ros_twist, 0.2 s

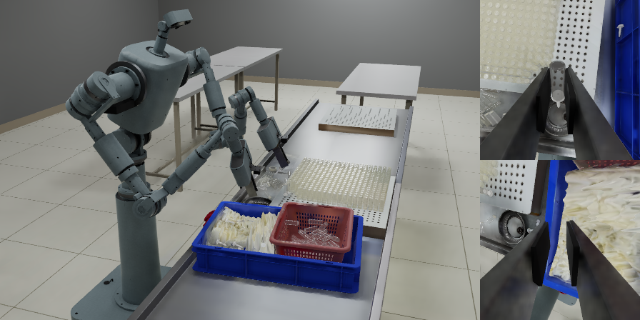R 457 -123 174, 18 36 -91, 25 -92 -31, 17. L 507 115 205, 44 9 -90, 12 -99 -4, 14. Camera 973 -1678 889, -32 88 -34, 94 34 0

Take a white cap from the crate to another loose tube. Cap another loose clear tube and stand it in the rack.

right_twist: {linear: {x: 0.011, y: -0.224, z: -0.064}, angular: {x: -0.57, y: 0.32, z: -0.04}}
right_gripper: {position: 0.018}
left_twist: {linear: {x: -0.005, y: 0.041, z: -0.049}, angular: {x: 0.52, y: -0.62, z: 0.95}}
left_gripper: {position: 0.000}
